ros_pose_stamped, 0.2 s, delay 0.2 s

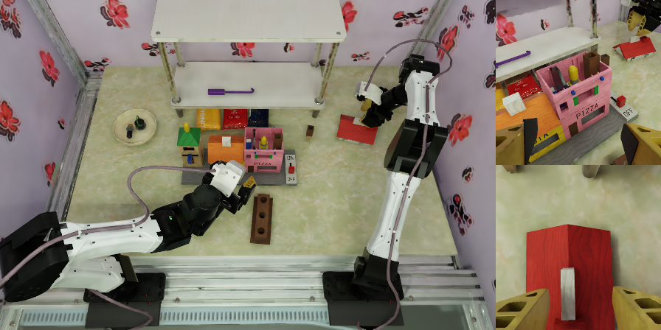R 501 -375 85, 18 46 -87, 96 -27 5, 42. L 240 13 191, 82 -50 -27, -54 -84 -10, 61. Camera -166 -4 952, 49 -1 -87, -1 -100 0
right_pose: {position: {x: 0.5006, y: -0.3748, z: 0.0855}, orientation: {x: -0.768, y: -0.587, z: -0.218, w: 0.133}}
right_gripper: {position: 0.0420}
left_pose: {position: {x: 0.2395, y: 0.0135, z: 0.1912}, orientation: {x: 0.754, y: -0.254, z: 0.591, w: 0.133}}
left_gripper: {position: 0.0607}

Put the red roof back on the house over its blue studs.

right_pose: {position: {x: 0.4944, y: -0.3709, z: 0.0711}, orientation: {x: -0.777, y: -0.582, z: -0.194, w: 0.142}}
right_gripper: {position: 0.0418}
left_pose: {position: {x: 0.2395, y: 0.0135, z: 0.1913}, orientation: {x: 0.754, y: -0.254, z: 0.591, w: 0.133}}
left_gripper: {position: 0.0598}
